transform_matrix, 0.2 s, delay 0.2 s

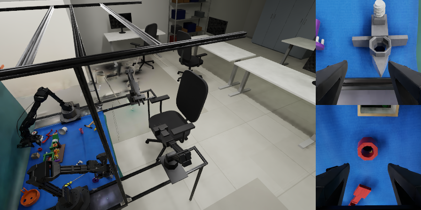R 265 -136 68, 1 1 -100, 99 -15 1, 44. L -244 378 88, 4 -37 -93, -100 4 -6, 46. Camera -346 1033 1182, -32 -70 -63, -91 42 0
right matrix: 0.150 0.989 0.008 0.265 0.989 -0.151 0.005 -0.136 0.006 0.008 -1.000 0.068; gripper: 0.044
left matrix: -0.056 -0.998 0.042 -0.244 -0.930 0.037 -0.365 0.378 0.363 -0.060 -0.930 0.088; gripper: 0.046

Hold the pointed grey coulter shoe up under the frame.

right matrix: 0.149 0.989 0.009 0.265 0.989 -0.149 0.005 -0.136 0.006 0.008 -1.000 0.068
left matrix: -0.002 -1.000 -0.011 -0.259 -0.934 0.006 -0.357 0.379 0.357 0.009 -0.934 0.088; gripper: 0.047
